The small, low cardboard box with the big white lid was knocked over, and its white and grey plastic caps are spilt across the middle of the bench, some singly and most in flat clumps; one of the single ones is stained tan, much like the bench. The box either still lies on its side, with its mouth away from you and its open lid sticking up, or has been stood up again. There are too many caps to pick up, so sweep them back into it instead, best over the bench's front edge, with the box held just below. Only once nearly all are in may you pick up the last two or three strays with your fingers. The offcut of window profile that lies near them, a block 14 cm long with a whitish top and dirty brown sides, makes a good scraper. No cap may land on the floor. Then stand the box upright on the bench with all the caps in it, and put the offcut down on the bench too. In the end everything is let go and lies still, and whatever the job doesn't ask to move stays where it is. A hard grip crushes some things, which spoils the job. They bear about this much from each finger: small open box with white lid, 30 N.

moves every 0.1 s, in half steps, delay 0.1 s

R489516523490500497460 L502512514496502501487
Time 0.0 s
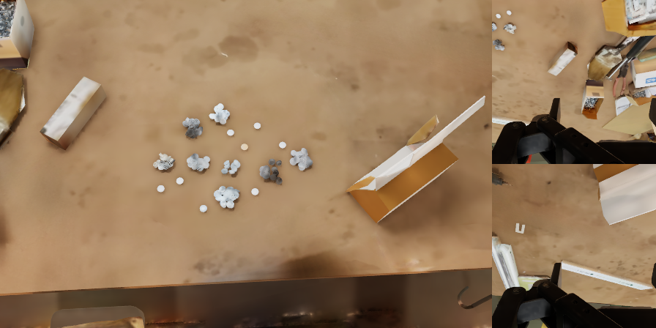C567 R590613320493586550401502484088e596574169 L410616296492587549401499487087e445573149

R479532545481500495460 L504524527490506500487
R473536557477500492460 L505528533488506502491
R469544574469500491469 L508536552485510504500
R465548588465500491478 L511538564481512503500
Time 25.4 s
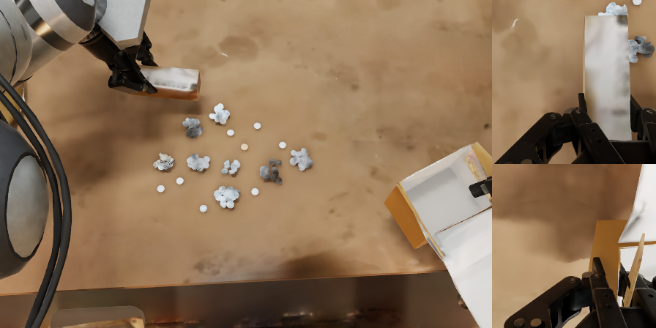C567 R595697320451587500425457450014e596549251 L458699374542591495489500401041e439579275

hold
R469500501498508498500
R441496499498514498500
R413494499499520496500
R401492499499524494500
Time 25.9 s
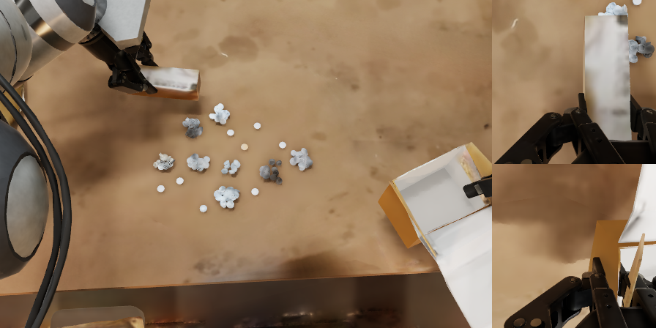C567 R591697320450587500424456453014e595549250 L458699374542591495489500401041e439579275

R408492496499524492500
R412492493500524490500
R417492489500526490500
R423494488501526492500
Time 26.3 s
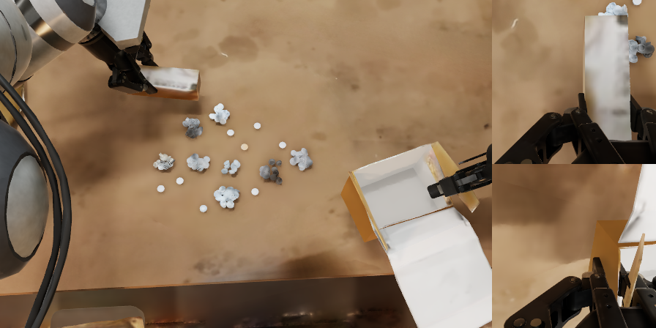C567 R576696319452587503419456462014e590548246 L458699374542591495489500401041e439579275

R419494486501526492500
R420496482499526492500
R424496482500524490500
R422498478500524490500
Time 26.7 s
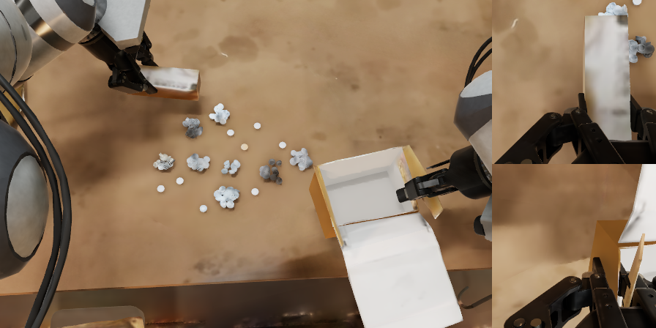C567 R561695316454589506414457474014e585547240 L458699374542591495489500401041e439579275

R421498476500526490500
R427498475499524492500
R426500471499524492500
R426500469499526492500
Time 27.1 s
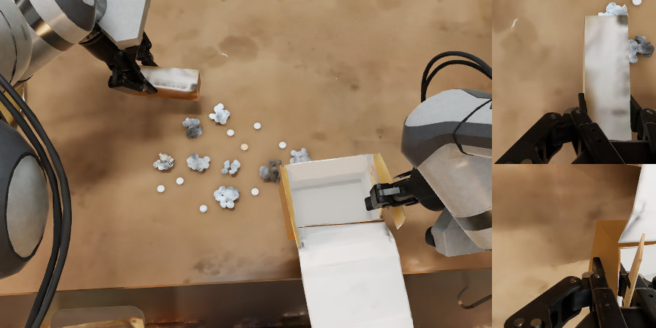C567 R549694312457590509411458483014e582547236 L458699374542591495489500401041e439579275

R432502469501524492500
R431502463499524492500
R429502461499524492500
R433504462499524492500
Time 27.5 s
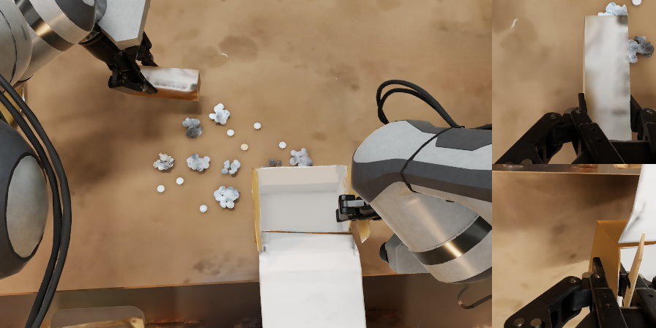C567 R536694306460591512408460494014e579547232 L458699374542591495489500401041e439579274

R432504457501524492500
R432504457501522492500
R433506460499522492500
R451506474499516494500
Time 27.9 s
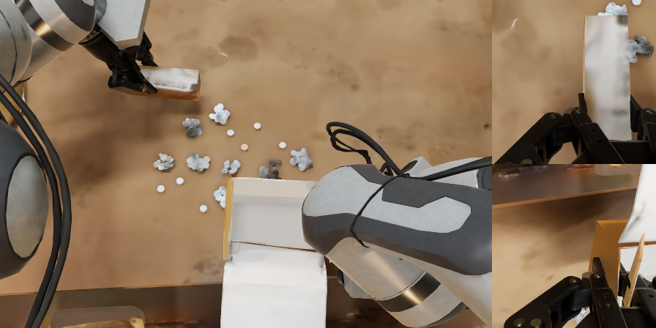C567 R525693299463592514407463503014e578547229 L458699374542591495489500401041e439579274

R457508479499516496500
R464512484499514496500
R466514487501514496500
R466514485501512496500
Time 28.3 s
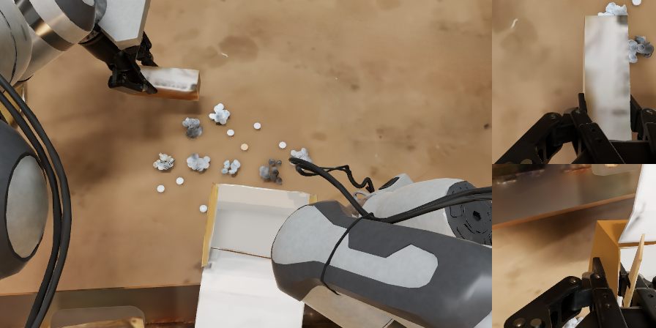C567 R520693295465592516407463509014e577547228 L458699374542591495489500401041e439579274

R470514487499510496500
R474514488499508496500
R477514490499508496500
R477512492501508494500
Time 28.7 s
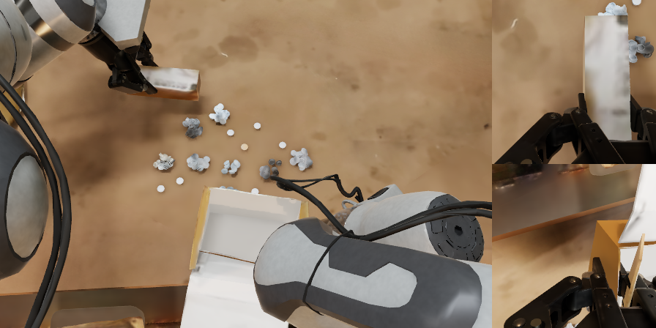C567 R517693293465592516408463512014e576547229 L458699374542591495489500401041e439579274

R477512492501506494500
R479512493501506496500
R484512496
R490512500
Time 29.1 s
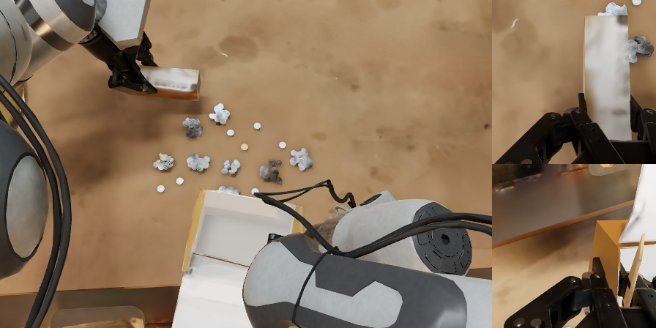C567 R514693292466593517408464514014e575547229 L458699374542591495489500401041e439579274

R493512503
R493512503
R494512501
R494510499
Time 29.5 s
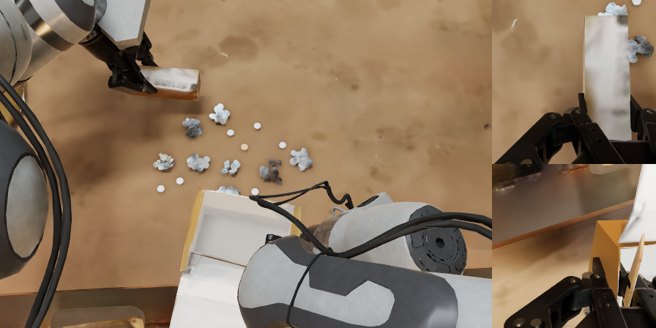C567 R514694292467593518408465515014e574548231 L458699374542591495489500401041e439579274

R498506502
hold
R503498505
R503496505
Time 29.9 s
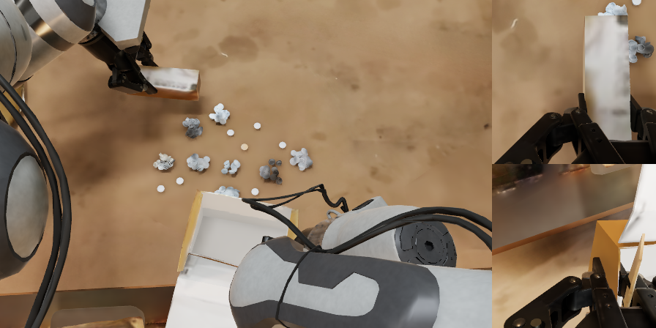C567 R513695291468593517408465517014e573548234 L458699374542591495489500401041e439579274

R503496505
R503496505
R502496502
R500496500
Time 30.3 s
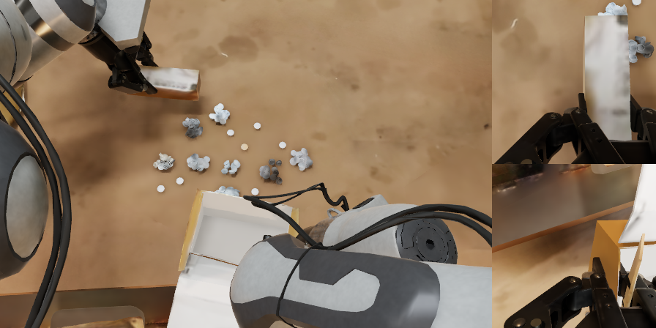C567 R513695292468593518407466516014e573548234 L458699374542591495489500401041e439579274

R500496498
R498496498
R500496498
hold
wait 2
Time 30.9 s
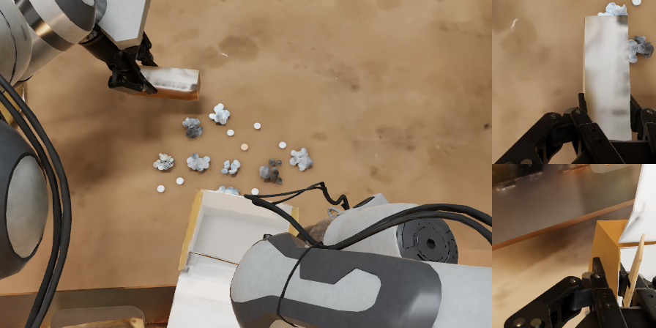C567 R513694292468593518408465516014e573548234 L458699374542591495489500401041e439579274

hold
R501502496
R503502496
R503502496
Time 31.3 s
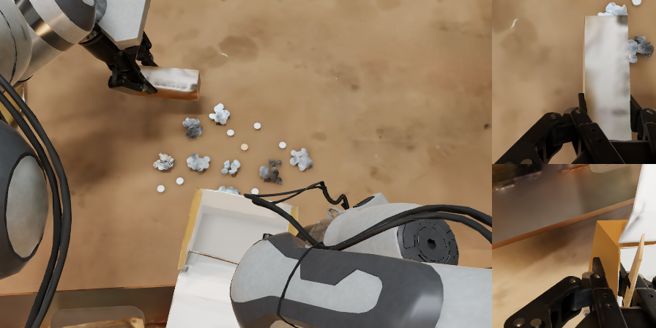C567 R513694292468593518408465516014e573548233 L458699374542591495489500401041e439579274

R503502496
hold
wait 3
R498502473502496498500 L500526500
R496506445504494499500 L500552500
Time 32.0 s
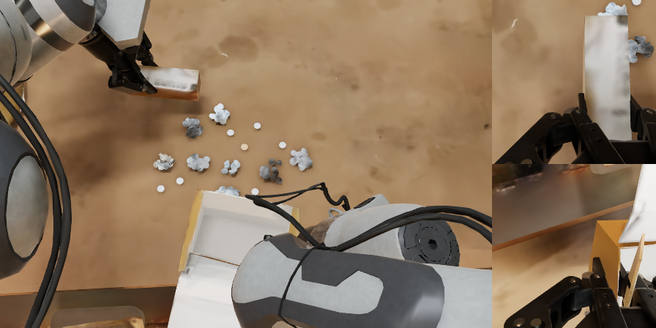C567 R513695291468593517408465516014e573548232 L458699374542591495489500401041e439579275

R496508419506490499500 L500560502
R494506406509488497500 L501564508
R493500438509490495500 L502548512
R492500446509490495500 L506532517
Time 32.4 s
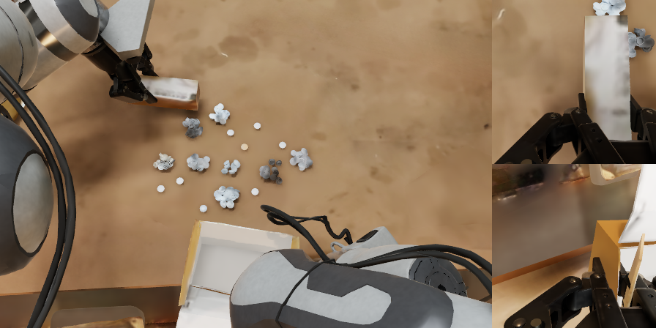C567 R513697279466593516407464512014e572548229 L458705372541591493489498401041e439581276

R493504450511492496500 L507518519
R493512438510490498500 L507512509
R491518428510490498500 L504512499
R488514444510490498500 L504512499
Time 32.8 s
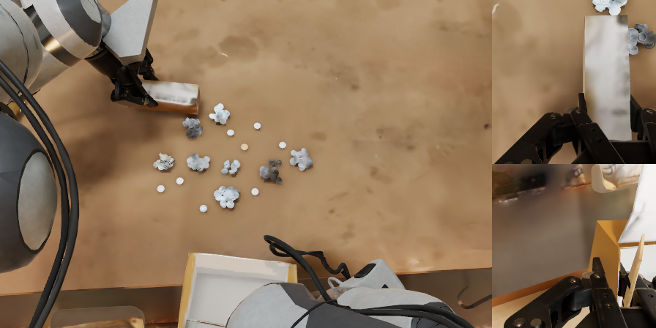C567 R512698267467593517406465506014e570549221 L458707372541591493488498401041e439582276

R487526466510492500500 L502508472
R488538488508494499500e448536417 L500504447
R488562500506496499500e422558399 L499500429
R483578504506496499500 L498496421
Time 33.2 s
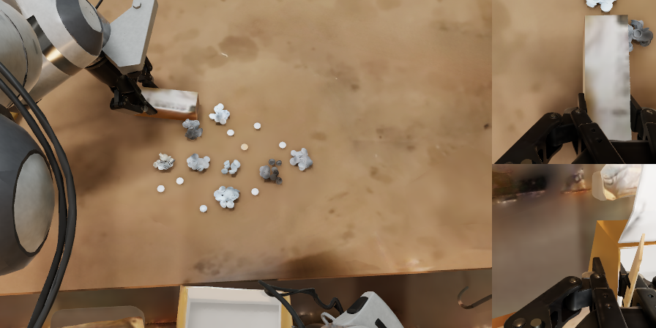C567 R511703261466592518406466500014e566553209 L457709368541591493488498401041e439580275

R479572507508496499500 L499494429
R472576510510496500500 L498494431
R468582511510496500500 L498494433
R464582511508498501500 L499494439
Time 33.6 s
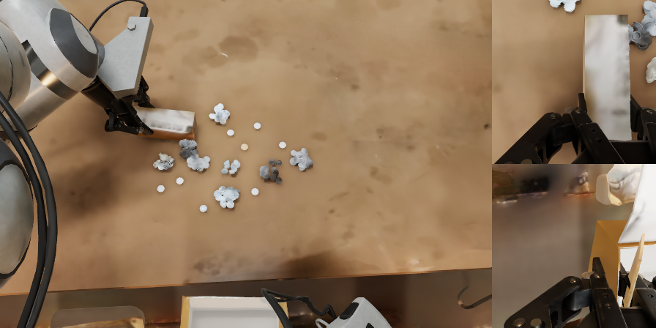C567 R511714260466592518406466496014e554563196 L456709357541591493488498401041e438574270

R464588513508498501500 L497492439504490499490
R462592512508498501500 L497492439504482499490
R462588510508498499500 L496492443504478499490
R460590510506496499500e456638427 L497492437504472499490
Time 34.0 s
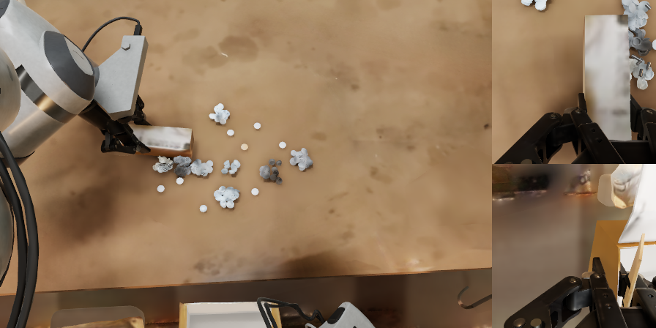C567 R509727261466592519406466492014e544579183 L455709348541591495492498400041e438569266

R456594512506496501500e464642432 L498492435504470499490
R458580510 L498492443504472499490
R455564530 L500492435504470501490
R448548547504500501500 L502492432504466501490
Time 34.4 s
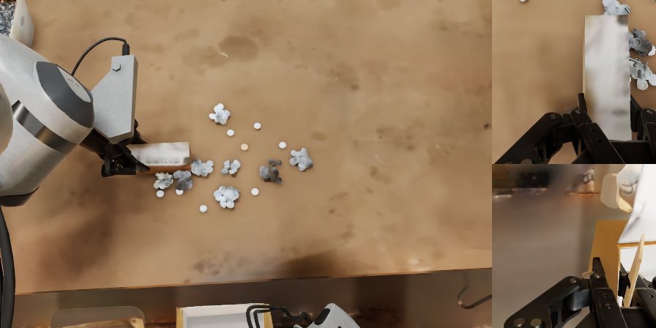C567 R506740263466592521406468488014e538596175 L455709339542591500505498400041e438564260

R442522562e460566508 L507492424504460501490
R441506570e458546522 L511492417504458501490
R450494549 L513490417504460501490
R458486526 L513490417504462503490
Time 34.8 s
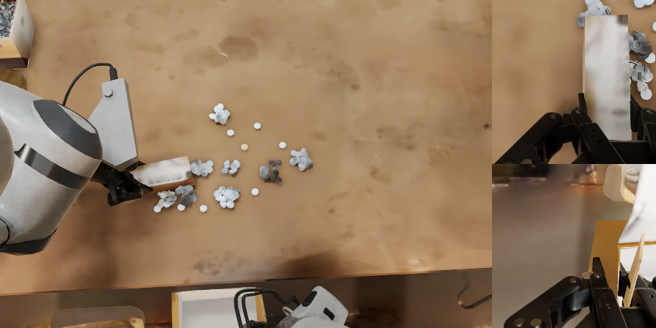C567 R503745272466591522406468487014e533607175 L456709328542590509524498403041e439559253

R463486503 L515490425504466503490
R467486489 L519490430504468503490
R468486485 L524490435502476502490
R470486485 L527490443504486503490
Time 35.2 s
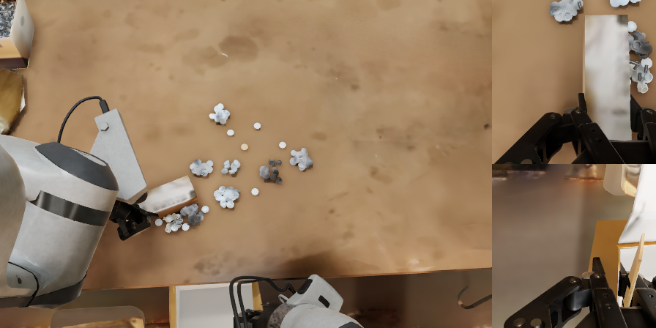C567 R502745276466591523406468487014e531609176 L459709314539591516542498409041e440555246

R470486487 L526490451504492503490
R474486488 L518490472504496503490
R481488489 L517490480
R491490491e511494492 L516488486
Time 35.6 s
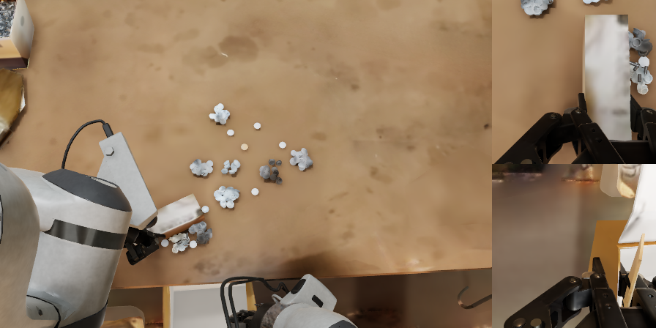C567 R499744275465591522406467488014e531609176 L462709307538591517544498410041e442553242

R499492492e509496491 L516490488
R503494494 L518488491
R509496497 L517488492
R510496501 L517490494
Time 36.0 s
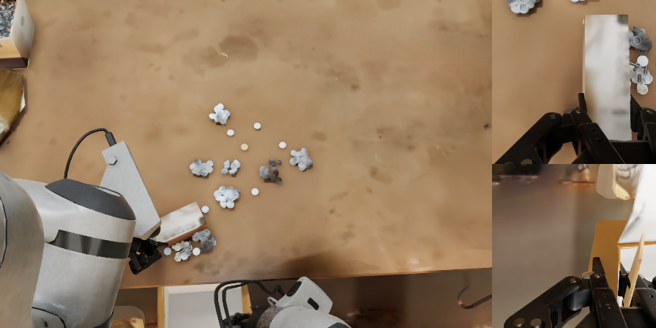C567 R497743274465591521406467488014e532609175 L463709304538591517544498410041e442553240

R508498503 L515490494
R504498503 L515488496
L512488502
L511488506
